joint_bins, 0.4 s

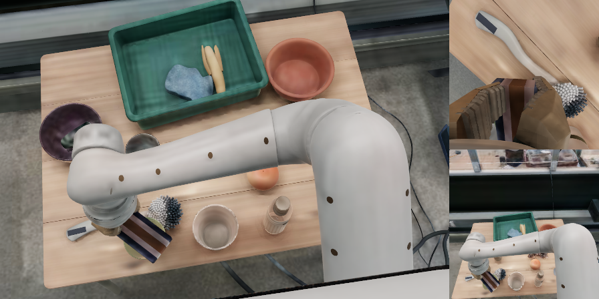R joints 0 54 84 93 -47 79 -136, 414 192 86, -12 12 -99, 70 -69 -17, 53. Camera 154 18 1082, 36 -5 -93, -14 -99 0

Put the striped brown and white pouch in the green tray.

127 124 130 127 132 131 127 73
